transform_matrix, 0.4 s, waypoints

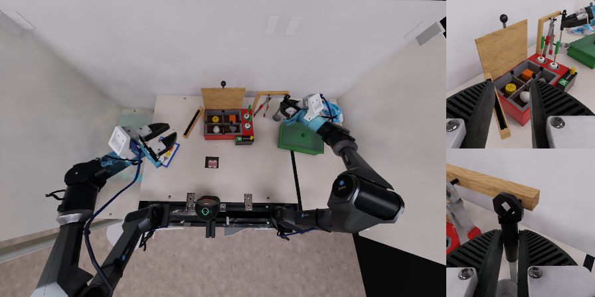R 489 -297 164, 78 50 -37, 54 -84 0, 14. L 295 164 267, 67 -69 -28, -71 -70 -1, 32. Camera 115 -16 691, 28 -1 -96, 2 -100 1
right matrix: 0.314 0.536 0.784 0.489 0.195 -0.844 0.499 -0.297 0.929 -0.004 -0.369 0.164; gripper: 0.014
left matrix: 0.189 -0.715 0.673 0.295 -0.204 -0.699 -0.685 0.164 0.961 -0.007 -0.278 0.267; gripper: 0.032

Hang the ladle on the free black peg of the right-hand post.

right matrix: 0.347 0.532 0.773 0.492 0.219 -0.847 0.484 -0.299 0.912 0.001 -0.411 0.158; gripper: 0.000
left matrix: 0.188 -0.713 0.675 0.295 -0.205 -0.701 -0.683 0.164 0.961 -0.010 -0.278 0.267
